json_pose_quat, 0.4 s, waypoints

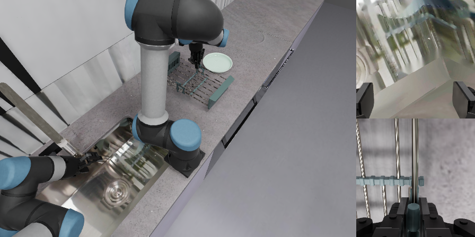R 262 -771 327, -20 0 -98, -1 -100 1, 9. L 232 -14 368, 2 -50 -87, -37 -81 46, 65. Camera -196 -4 1077, 35 -44 -83, -79 -62 0
{"right": {"position": [0.262, -0.771, 0.327], "rotation": [0.002, 0.995, -0.007, -0.100], "gripper": 0.009}, "left": {"position": [0.232, -0.014, 0.368], "rotation": [0.251, 0.949, -0.179, 0.058], "gripper": 0.065}}

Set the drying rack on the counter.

{"right": {"position": [0.261, -0.769, 0.314], "rotation": [0.001, 0.995, -0.007, -0.102], "gripper": 0.000}, "left": {"rotation": [0.251, 0.950, -0.179, 0.058]}}
